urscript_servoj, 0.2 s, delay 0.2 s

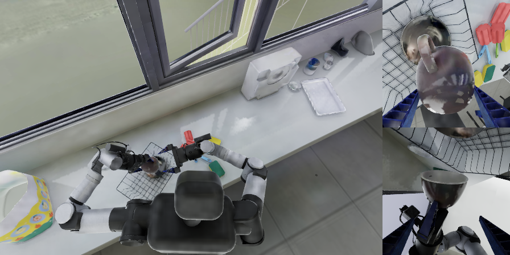R joints -62 -33 60 -87 -128 42 -5, 298 180 232, -20 92 -35, -90 -31 -31, 102. L joints 6 82 14 -124 101 73 32, 287 273 205, 18 -41 -89, 49 -75 45, 83. Camera -9 -16 1326, 44 3 -90, 2 -100 -2
servoj([-1.0783, -0.5699, 1.0525, -1.5266, -2.2342, 0.7305, -0.0809]) # right
rq_move(3) # right
servoj([0.1100, 1.4279, 0.2373, -2.1567, 1.7646, 1.2707, 0.5510]) # left
rq_move(51) # left

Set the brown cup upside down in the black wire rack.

servoj([-1.2240, -0.5402, 1.0405, -1.2219, -2.2200, 1.2343, -0.4738]) # right
rq_move(0) # right
servoj([0.0719, 1.6025, 0.0921, -2.3362, 1.6716, 1.3877, 0.5099]) # left
rq_move(108) # left
